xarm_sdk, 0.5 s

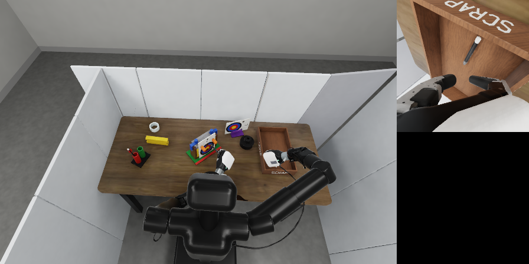R 434 -433 87, 56 -41 -72, -11 83 -55, 20, tips -5 122 181, -4 161 177, -14 122 115, -33 124 111, -52 127 109. L 444 -94 87, 73 25 -63, 55 -76 34, 8, tips 9 129 175, 7 156 172, 17 124 115, 36 124 110, 55 128 108. Camera -186 30 1253, 57 1 -82, 1 -100 -1
right.set_servo_cartesian([434.0, -432.6, 86.9, -142.7, 24.6, -154.6])
right.set_gripper_position(165)
right.move_thumb(-5.3, 122.0, 181.2)
right.move_index(-4.5, 160.6, 176.8)
right.move_middle(-14.1, 122.1, 114.6)
right.move_ring(-33.3, 124.2, 111.3)
right.move_little(-52.1, 127.2, 108.7)
left.set_servo_cartesian([443.7, -93.6, 86.7, 151.8, -44.3, 56.6])
left.set_gripper_position(68)
left.move_thumb(9.0, 129.3, 175.4)
left.move_index(7.0, 156.4, 172.5)
left.move_middle(17.2, 123.8, 114.5)
left.move_ring(35.6, 123.9, 110.1)
left.move_little(55.0, 127.6, 107.9)

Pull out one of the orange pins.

right.set_servo_cartesian([439.5, -294.0, 153.2, -155.2, 34.3, -145.8])
right.set_gripper_position(244)
right.move_thumb(-5.4, 120.0, 182.0)
right.move_index(-4.5, 162.1, 177.4)
left.set_servo_cartesian([423.4, -136.7, 163.7, 151.4, -50.0, 45.3])
left.set_gripper_position(0)
left.move_thumb(9.0, 129.1, 175.5)
